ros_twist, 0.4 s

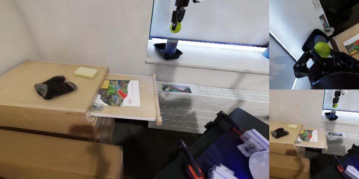R 694 -325 232, -1 0 -100, -34 94 0, 61. Camera 137 358 407, 63 -45 -64, -54 -84 6

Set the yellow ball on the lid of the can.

twist: {linear: {x: -0.008, y: 0.005, z: -0.054}, angular: {x: 0.00, y: 0.00, z: 0.00}}
gripper: {position: 0.020}
